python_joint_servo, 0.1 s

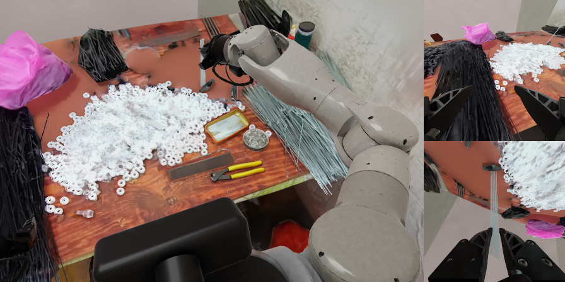R joints -22 -40 24 -75 -122 -33 -5, 682 -249 254, 81 23 -53, -41 88 -24, 16. L joints 116 -81 -124 -134 7 49 -50, 359 312 156, 79 -19 -58, -25 -97 -2, 82. Camera -14 7 846, 52 -23 -82, -34 -94 4
right.servo_j([-0.391, -0.694, 0.416, -1.311, -2.134, -0.584, -0.090])
right.gripper.move(0.016)
left.servo_j([2.024, -1.411, -2.168, -2.334, 0.118, 0.860, -0.880])
left.gripper.move(0.082)

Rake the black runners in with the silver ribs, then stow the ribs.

right.servo_j([-0.408, -0.614, 0.414, -1.374, -2.137, -0.553, -0.147])
right.gripper.move(0.000)
